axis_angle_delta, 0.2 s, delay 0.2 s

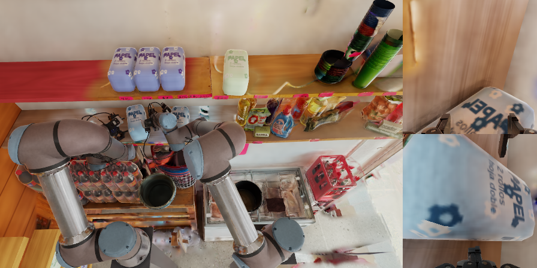R 661 288 70, 57 47 -68, 69 18 70, 0. L 626 432 72, 73 -29 -62, 68 17 71, 68. Camera -160 0 1096, 57 0 -82, -2 -100 -1

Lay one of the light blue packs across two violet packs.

right position: 0.5 0.4 -1.0; rotation: 0.37 -0.92 -0.15 0.1
left position: 0.7 -0.1 -1.1; rotation: 0.03 1.00 0.04 0.1; gripper: 6.8
